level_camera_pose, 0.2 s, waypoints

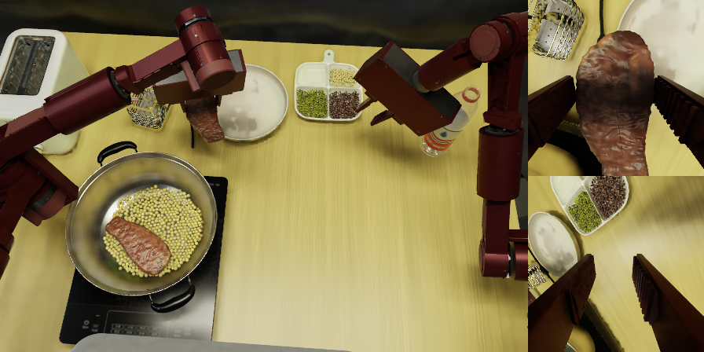R 206 736 463, -31 93 21, 77 38 -52, 31. L -129 763 505, -11 97 20, 97 6 24, 63. Camera 903, 0 91 41, 100 0 0
R551684366469593521577538448031 L468691376489597520597506524063

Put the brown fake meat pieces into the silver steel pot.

L462684363487598516591505540058
